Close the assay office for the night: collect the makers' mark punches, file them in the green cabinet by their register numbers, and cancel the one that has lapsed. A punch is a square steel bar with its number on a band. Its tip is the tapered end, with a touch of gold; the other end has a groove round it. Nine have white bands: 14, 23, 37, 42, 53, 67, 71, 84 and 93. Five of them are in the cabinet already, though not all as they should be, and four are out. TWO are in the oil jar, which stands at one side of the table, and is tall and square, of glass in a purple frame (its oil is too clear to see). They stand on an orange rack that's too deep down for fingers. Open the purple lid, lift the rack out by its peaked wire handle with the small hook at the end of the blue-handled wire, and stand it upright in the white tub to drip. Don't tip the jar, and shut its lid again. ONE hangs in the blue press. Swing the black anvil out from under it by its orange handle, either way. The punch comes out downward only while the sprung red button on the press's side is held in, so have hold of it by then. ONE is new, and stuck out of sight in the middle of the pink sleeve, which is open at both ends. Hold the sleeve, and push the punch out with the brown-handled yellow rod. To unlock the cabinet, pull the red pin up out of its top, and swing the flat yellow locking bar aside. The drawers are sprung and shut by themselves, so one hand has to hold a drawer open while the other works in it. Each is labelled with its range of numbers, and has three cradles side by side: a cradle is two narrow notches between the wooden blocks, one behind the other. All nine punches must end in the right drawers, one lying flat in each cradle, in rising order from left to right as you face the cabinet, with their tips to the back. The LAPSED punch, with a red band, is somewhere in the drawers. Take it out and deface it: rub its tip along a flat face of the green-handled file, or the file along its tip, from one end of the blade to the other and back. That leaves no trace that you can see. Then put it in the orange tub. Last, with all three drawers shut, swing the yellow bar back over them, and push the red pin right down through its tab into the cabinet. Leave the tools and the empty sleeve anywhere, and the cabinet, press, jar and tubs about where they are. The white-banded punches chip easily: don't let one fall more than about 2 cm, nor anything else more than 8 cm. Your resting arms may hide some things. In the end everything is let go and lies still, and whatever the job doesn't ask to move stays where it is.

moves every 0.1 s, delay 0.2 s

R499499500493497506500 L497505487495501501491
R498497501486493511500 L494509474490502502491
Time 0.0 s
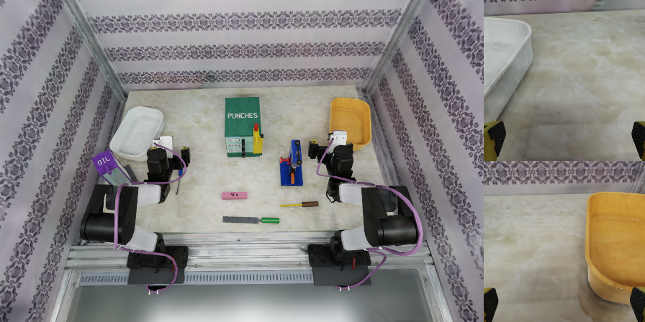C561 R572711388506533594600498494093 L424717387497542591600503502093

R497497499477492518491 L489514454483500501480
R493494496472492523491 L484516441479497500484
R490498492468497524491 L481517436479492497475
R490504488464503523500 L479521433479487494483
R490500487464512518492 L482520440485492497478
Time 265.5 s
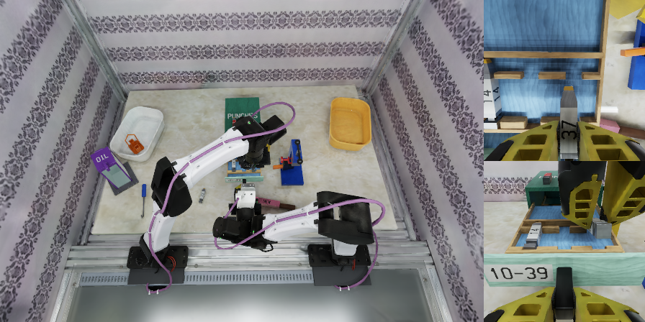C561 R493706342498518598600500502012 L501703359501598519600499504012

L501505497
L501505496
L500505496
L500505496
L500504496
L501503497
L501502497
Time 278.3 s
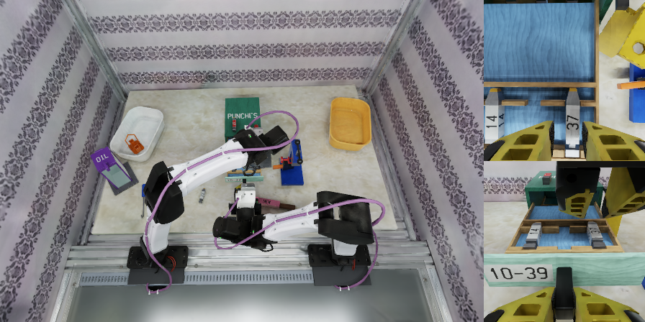C561 R494706342498518598600500502012 L501700364498589545600501503021

L465489490497503484500
L457495490497501481500
L458496491499500477500
L461503489499493472506
L462508487499485469506
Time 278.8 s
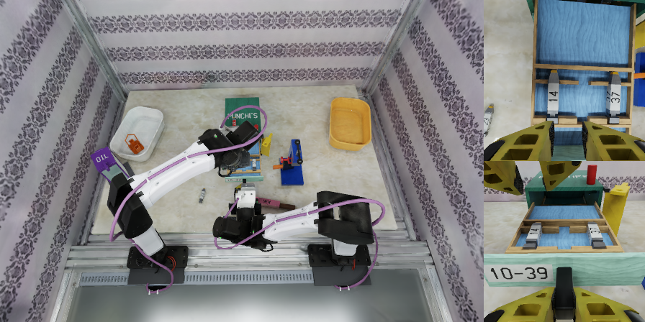C561 R494706342498518598600500502012 L485693359510590543599486507021

L466517485501488473505
L470522484504493477500
L474535479509510495500
L476546476513523511500
L481553477512532526500
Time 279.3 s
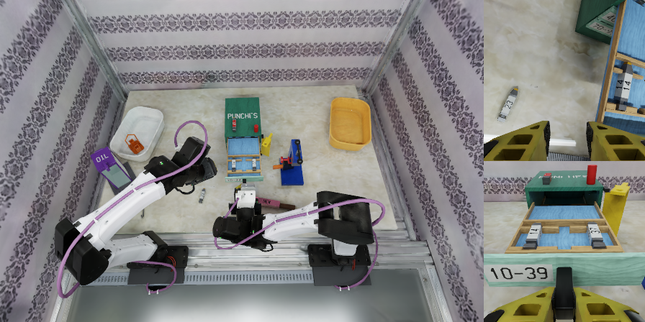C561 R494706342498518598600500502012 L462698350524585548590462523027

L481556480511534535500
L489552489511531534500
L492549495511527530500
L497538502507516517500
L502530506503507506500
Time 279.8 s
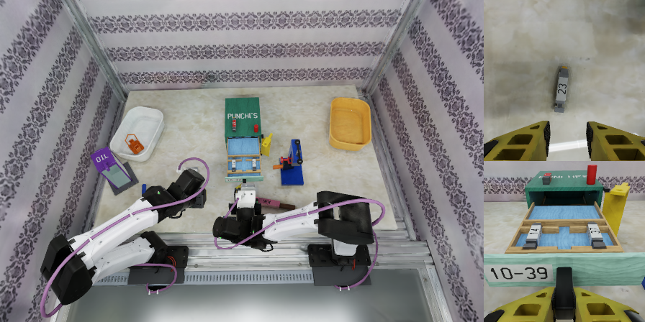C561 R494706342498518598600500502012 L452720339513587548599491490027

L506517508502503500500
L506510506502502498500
L505507504501503499500
L503508502
L502508501
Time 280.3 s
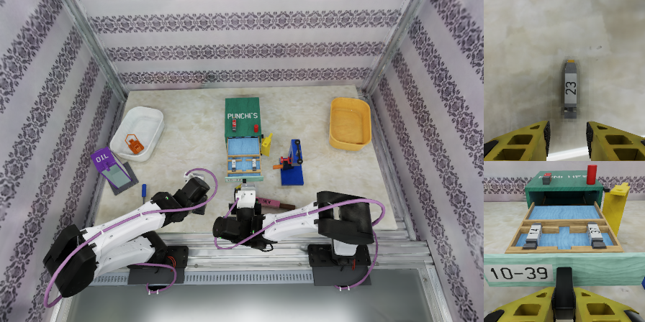C561 R494706342498518598600500502012 L451727339509586550598500482027

L501509500
L501508499
L501505499
L502502500
L502501500
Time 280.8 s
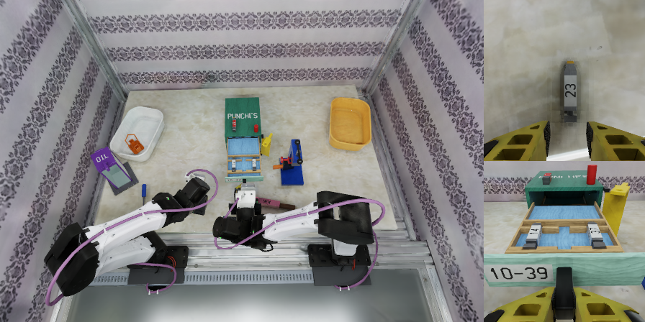C561 R494706342498518598600500502012 L451729339509586550598501480027

hold
hold
hold
hold
hold
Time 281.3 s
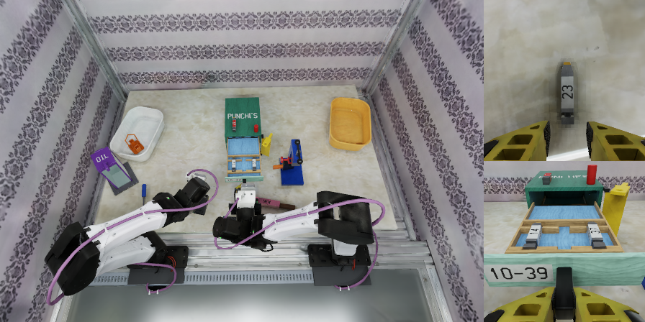C561 R494706342498518598600500502012 L452729340510586550598500479027

L504505504500500498500
L508510510500501497500
L509510513501501496500
L511507514503501496500
L510503513503501496500
L507504511502501498500
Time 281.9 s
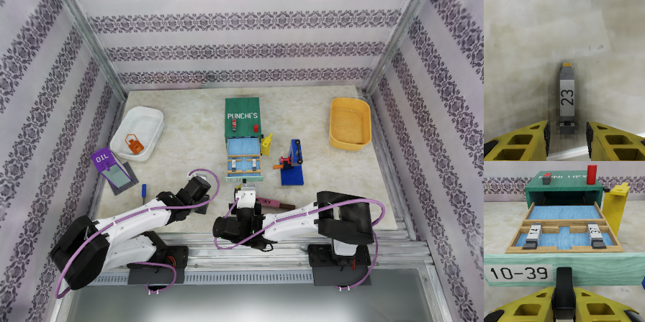C561 R494706342498518598600500502012 L452733341511587548598499479027

L505505509
L504506508
L501507507502500500500
L497507506501499501500
L498504505
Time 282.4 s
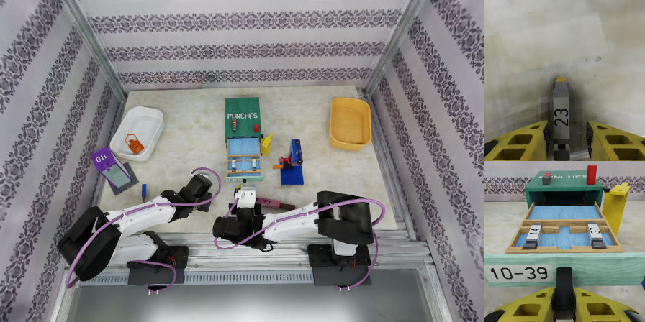C561 R494706342498518598600500502012 L454736344512587549598499479027

L499501504
L501499503
L501498503
L500499502
L500499502
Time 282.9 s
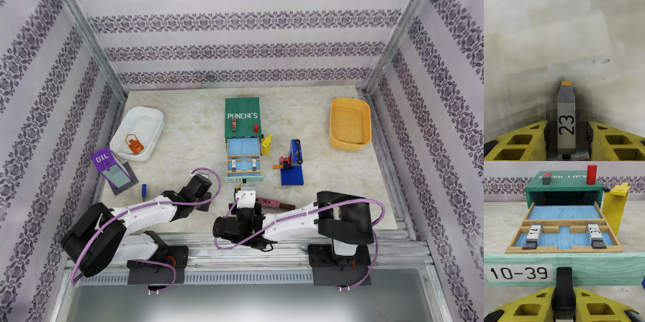C561 R494706342498518598600500502012 L453738345511587549598499480027

L500499502
hold
hold
L499499501501500501473
L499499501501500501473
L500499501501500501490
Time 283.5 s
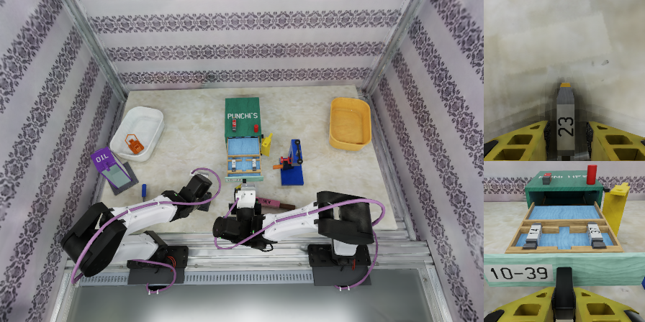C561 R494706342498518598600500502012 L453738345511586549598499480019

L499499501501499501490
L499499501501499501490
L499488499499499501490
L498476497
L495466493495497502490
L494458491493496502490
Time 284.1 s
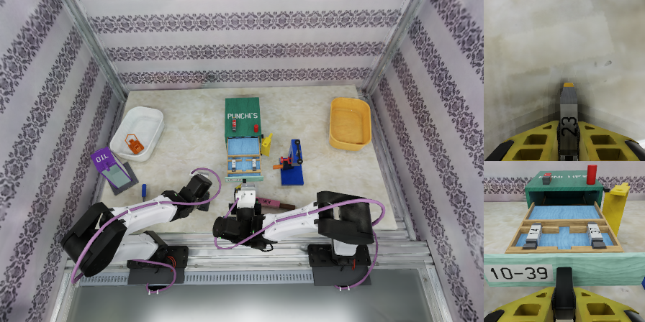C561 R494706342498518598600500502012 L453737345510587549598501480012

L495451488487494503490
L494448484481491504490
L499442484479490502490
L502441484478490500490
L511447486479491499490
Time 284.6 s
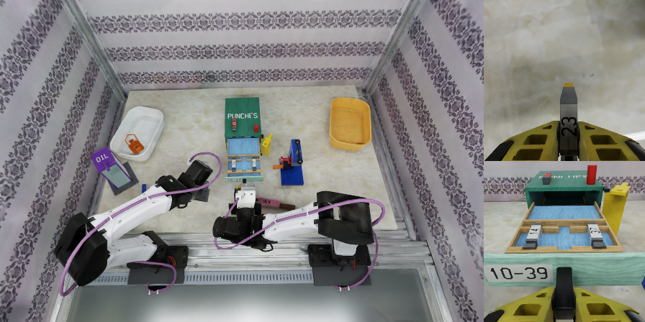C561 R494706342498518598600500502012 L455718347507589545599500484012

L519450489481491498490
L532458494484491498490
L540464498486491497490
L553478498487491497490
L560488500487489497490
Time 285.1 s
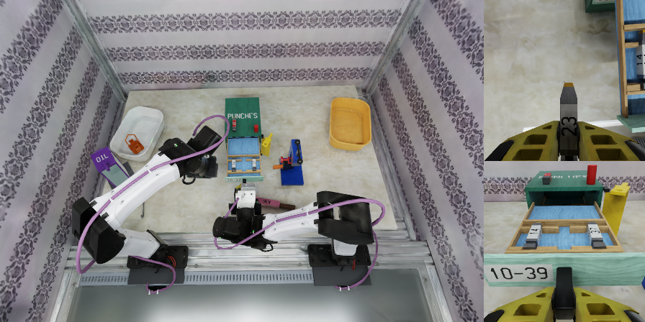C561 R494706342498518598600500502012 L465695352507594534600495494012

L557503497487490499490
L549513494488491501490
L529520492489493504490
L516523491489496506490
L506519491491498505490
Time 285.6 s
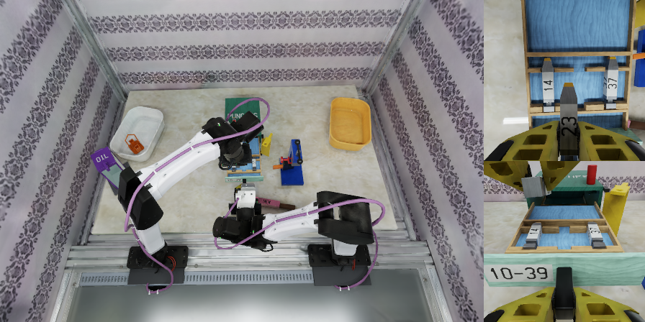C561 R494706342498518598600500502012 L489693358508596528600491501012

L502515491492499505490
L501514492493501504490
L501517495494502503490
L501513495494501503490
L500509493495501502490
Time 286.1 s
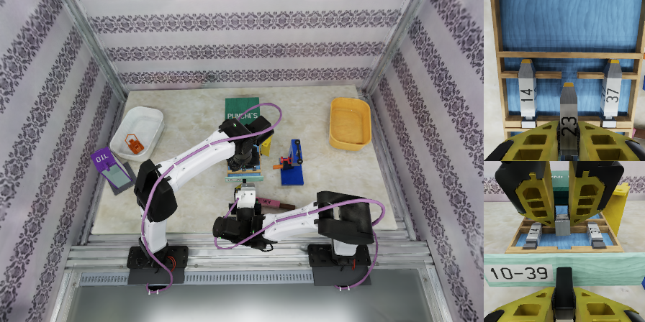C561 R494706342498518598600500502012 L493701359502597522600497504012

L500506492495501502490
L500504492495501501490
L499504492496501501490
L499504492495501501490
L499503493496501501490
L499503494496501501490
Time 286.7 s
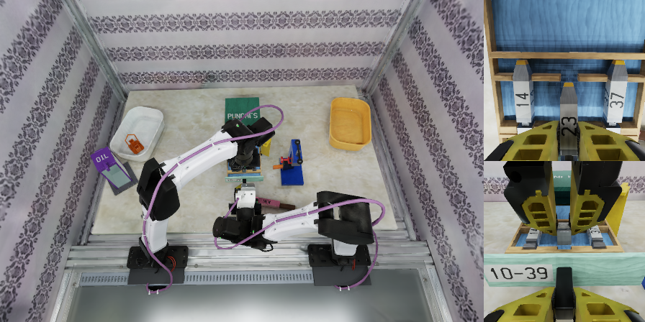C561 R494706342498518598600500502012 L493704359500598520600499504012

L499502496
L498500497
L498499497
L498498498
L498498499
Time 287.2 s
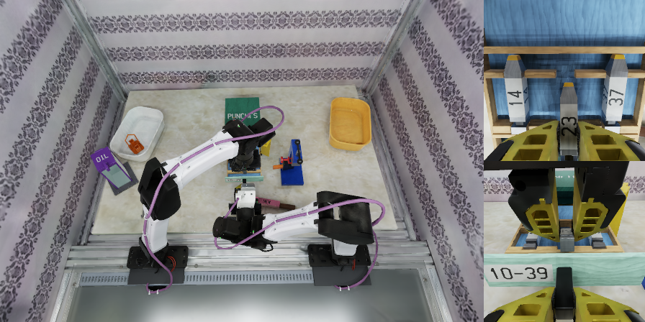C561 R494706342498518598600500502012 L494705358501598517600499503012

L499498500
L500498501
L501498501
L501498501
L501498501
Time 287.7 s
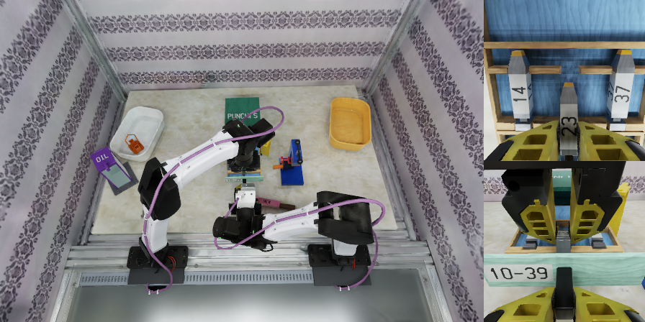C561 R494706342498518598600500502012 L493705357500599516600500503012

hold
hold
hold
hold
L499502505
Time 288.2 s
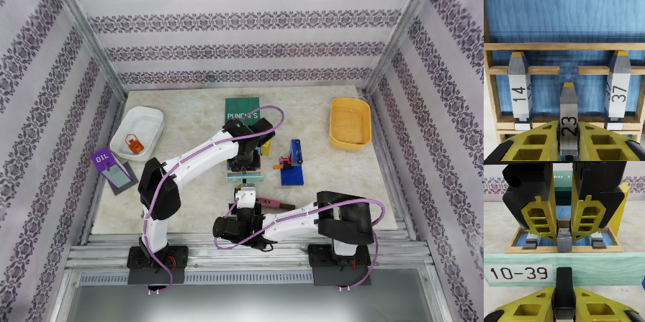C561 R494706342498518598600500502012 L493705357500599517600499503012

L499503509501500499490
L500505511
L500506512
L500506514
L501504514501500499490
L502502515
L501502516
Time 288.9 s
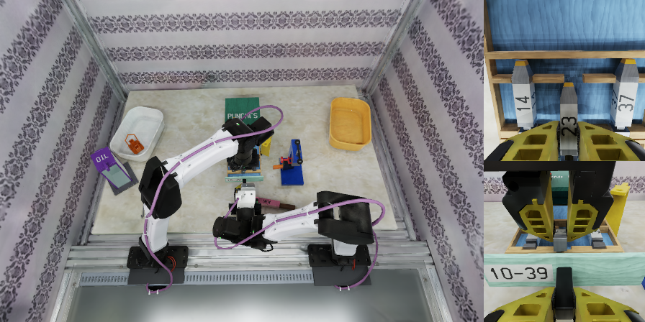C561 R494706342498518598600500502012 L492706359499599516600500502012

L501501516
L501500516
L500500513
L499501507
L501501508507499500490
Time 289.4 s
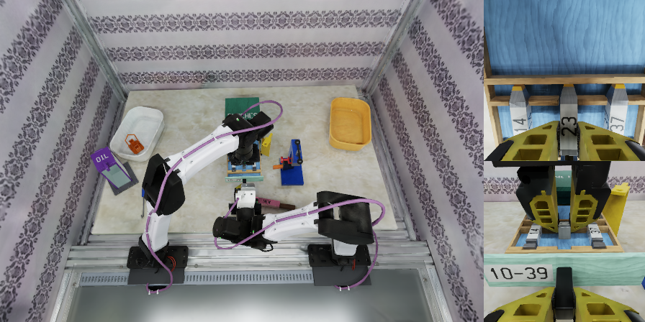C561 R494706342498518598600500502012 L493705363500599516600499501012

L503501509513499499490
L503501510518498499490
L502500513522497498490
L502499512522496498490
L502499512522496498490
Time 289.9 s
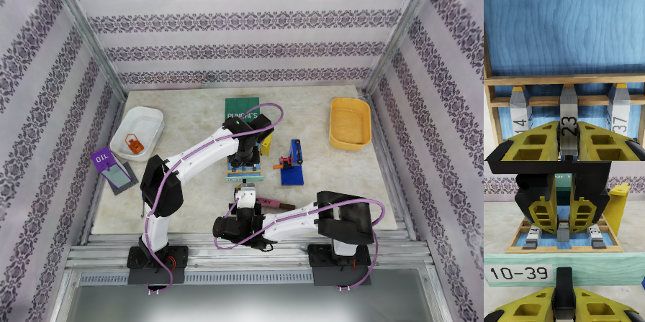C561 R494706342498518598600500502012 L493706363500598522600500500012

L500501507519496498490
L498504503515497499490
L498503503511497499490
L498502503507497499490
L498502503505497499490
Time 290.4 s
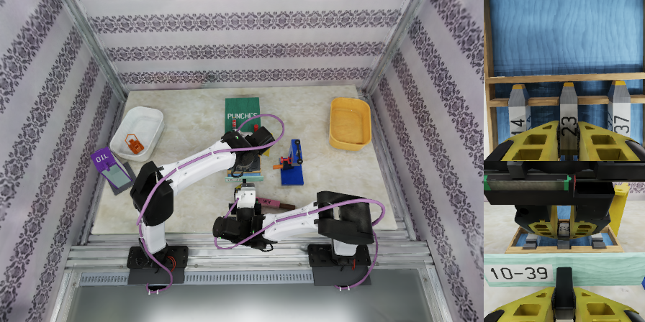C561 R494706342498518598600500502012 L493707363499592539600501499012

L498502503504497499490
L498502503504497499490
L498502503504497499490
L498501503504497499490
L498501503503498499490
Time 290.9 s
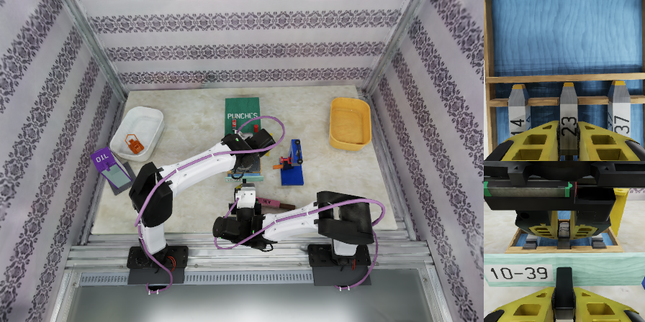C561 R494706342498518598600500502012 L493707363499591541600501500012

L498501502
L499501501
hold
hold
hold
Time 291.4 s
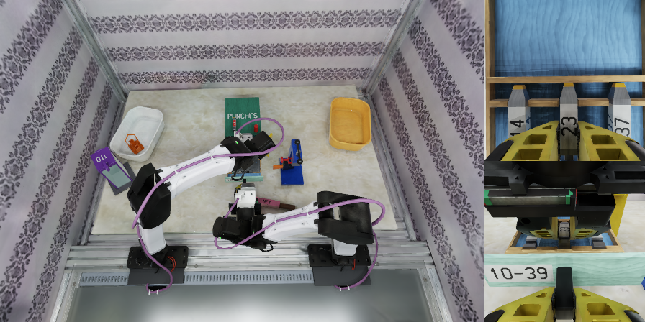C561 R494706342498518598600500502012 L493707363500590544600500501012

L499496498499500501490
L498491496
L497491496499500501514
L497491497499500501509
L498491498499500501507
L498490498
L499490498
L499490499
L500491500
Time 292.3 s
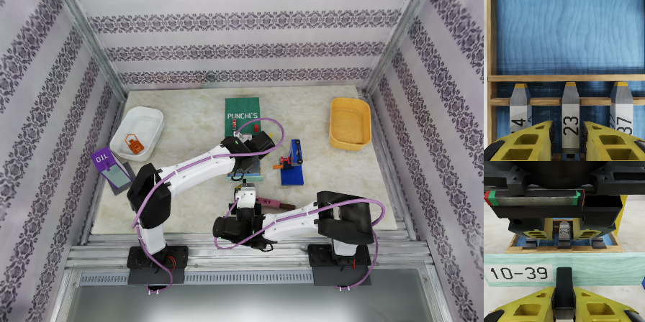C561 R494706342498518598600500502012 L493707363499590543600501502021

L499488499
L498486496
L495480493498500502500
L491475490496501503500
L485476492497502502500
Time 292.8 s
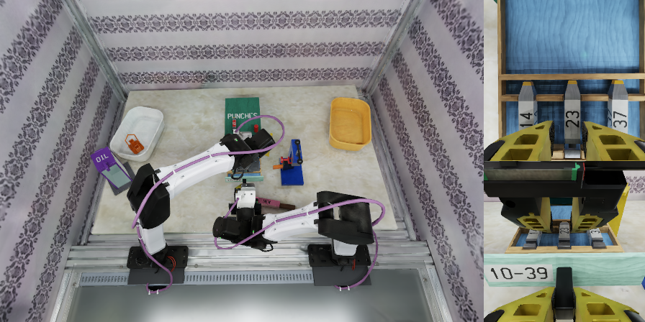C561 R494706342498518598600500502012 L492704362498590543600501502021

L479482494497504500500
L466486499500507498500
L457487505503509495500
L443495508504510495508
L442499512505511494508
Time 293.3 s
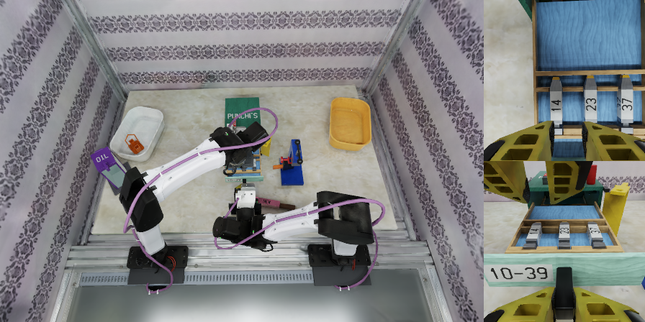C561 R494706342498518598600500502012 L484696361497591542600503500021

L440505513506511495508
L440508514508510496500
L447509512508510496500
L453508512509509496500
L466506510507505497500
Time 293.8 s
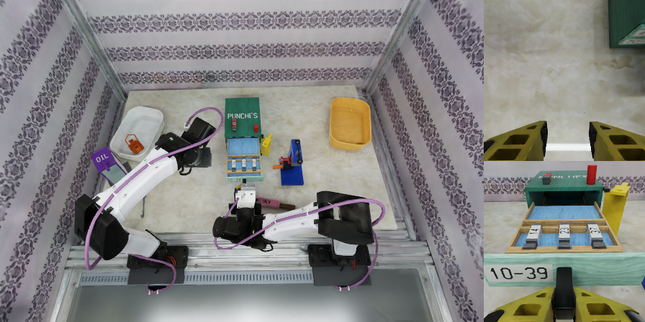C561 R494706342498518598600500502012 L456696363498590545600502500031

L474506507506501498500
L491504506505502498500
L500503506504503497500
L506501507504504497500
L507500507504504496500
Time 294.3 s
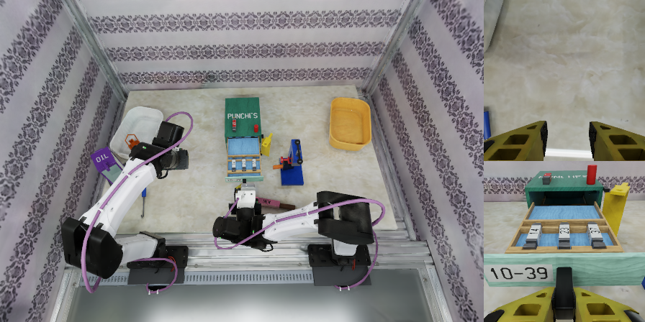C561 R494706342498518598600500502012 L436699363495588547600503504031

L507501507504504496500
L507501507504504496500
L506500506504503497500
L505498505503502497500
L503498504503501498500
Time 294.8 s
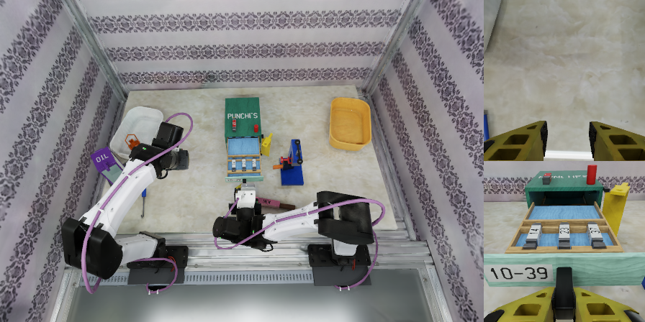C561 R494706342498518598600500502012 L437700364497587548600502502031

L502499503
hold
hold
hold
hold
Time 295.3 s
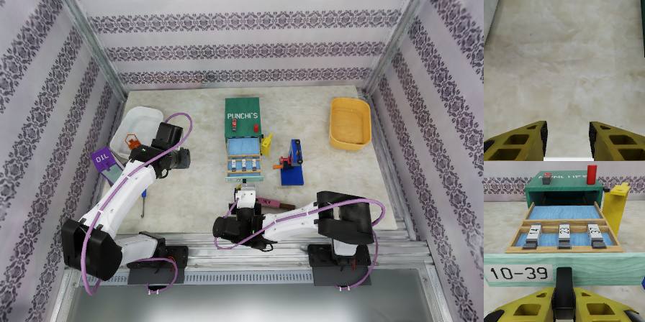C561 R494706342498518598600500502012 L438699365500586551600500500031

R499506510499498500490
R497512521498497499490
R491506535500495501490
R486499545500493503490
R484497554501492503490
R482494559502492503490
